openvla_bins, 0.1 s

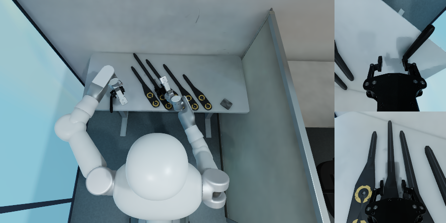R -58 -174 1321, -47 -49 73, 85 -49 22, 43. L -324 -115 1239, -6 30 95, -84 49 -21, 47. Camera 1202, 2 -38 -93

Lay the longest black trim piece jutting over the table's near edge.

126 125 132 128 128 128 151 128 128 128 128 128 128 168
